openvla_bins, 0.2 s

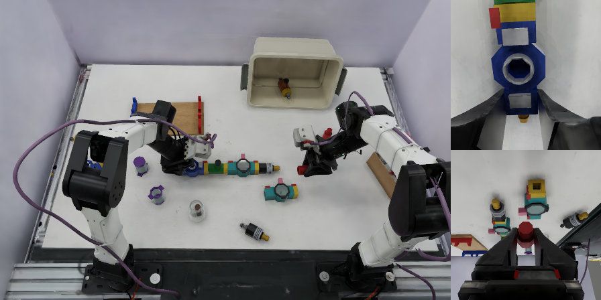R 224 53 951, -71 42 57, 7 84 -54, 25. L -135 55 1054, 48 45 75, 3 85 -53, 30. Camera 954, 1 -52 -85

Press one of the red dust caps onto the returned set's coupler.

125 122 147 128 129 130 0 128 128 128 128 128 128 1
